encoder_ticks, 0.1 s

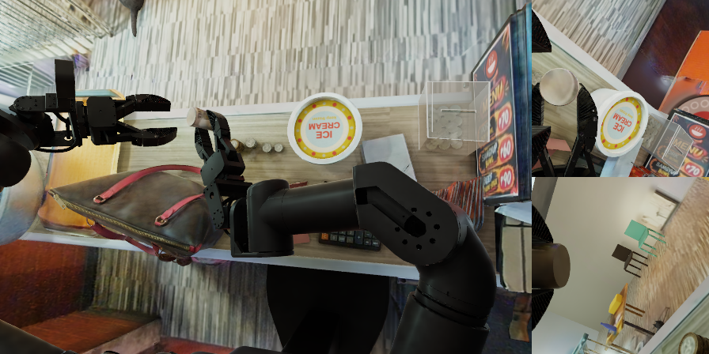R joints -101 -17 112 -114 91 -8 66, 515 145 205, 87 44 -22, -50 76 -42, 41. L joints -133 61 -123 -94 87 41 -48, 507 201 265, 18 -72 -67, -86 -44 24, 68. Camera 306 -204 844, 12 30 -95, 3 -95 -30
901,1855,3324,748,3083,1962,2805,41,535,2747,643,974,3041,2519,1500,68

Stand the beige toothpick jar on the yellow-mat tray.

903,1856,3328,750,3094,1966,2801,34,536,2746,644,971,3043,2519,1503,68
